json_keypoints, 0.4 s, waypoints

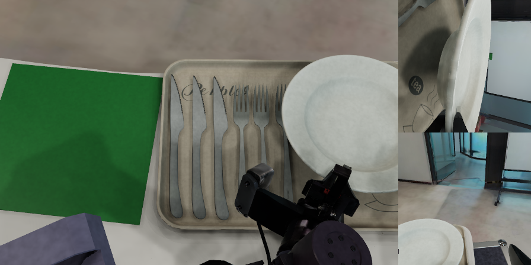R 247 -319 228, 99 -8 -8, -9 -100 -4, 88. L 312 -188 84, 84 -41 -36, 32 -16 93, 7. Camera 73 -23 678, 45 0 -89, 1 -100 0
{"right": {"points": [127.8, -309.0, 237.3, 251.8, -265.3, 230.1, 242.3, -373.0, 226.0]}, "left": {"points": [211.5, -139.5, 126.7, 316.7, -190.5, 96.5, 308.1, -186.1, 71.2]}}

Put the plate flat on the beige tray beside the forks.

{"right": {"points": [127.8, -309.1, 237.5, 251.8, -265.4, 230.4, 242.3, -373.1, 226.3]}, "left": {"points": [213.9, -140.2, 128.6, 318.3, -189.0, 93.4, 311.6, -185.7, 74.8]}}
